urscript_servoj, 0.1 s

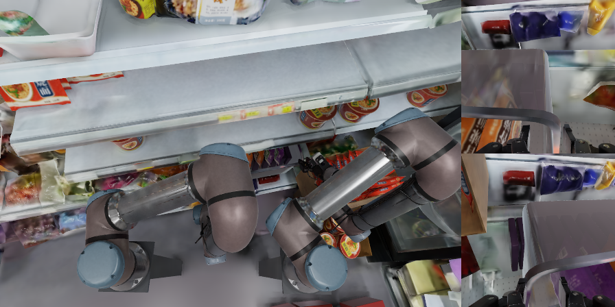R joints 36 -28 138 -204 -42 -65, 478 -402 788, 64 39 -66, -31 92 24, 41. L joints 11 -30 130 -200 -44 -83, 403 -56 788, 73 2 -68, -11 99 -10, 41. Camera -11 -29 1934, 41 -1 -91, 1 -100 2
servoj([0.6261, -0.4904, 2.4018, -3.5528, -0.7328, -1.1298]) # right
rq_move(135) # right
servoj([0.1996, -0.5261, 2.2653, -3.4905, -0.7722, -1.4437]) # left
rq_move(134) # left

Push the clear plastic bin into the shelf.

servoj([0.5633, -0.4726, 2.4456, -3.5408, -0.7209, -1.2108]) # right
rq_move(163) # right
servoj([0.1507, -0.5390, 2.2683, -3.4183, -0.7808, -1.5376]) # left
rq_move(162) # left
